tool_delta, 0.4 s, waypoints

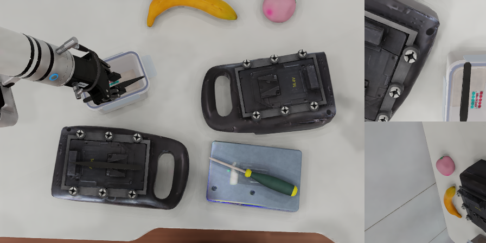R 267 580 171, -64 30 70, -22 81 -55, 42. L -163 680 262, 39 91 15, -34 -1 94, 24. Camera 800, -6 96 27, 100 7 0

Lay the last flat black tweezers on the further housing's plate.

R500500500500500500501 L511513497498498495499
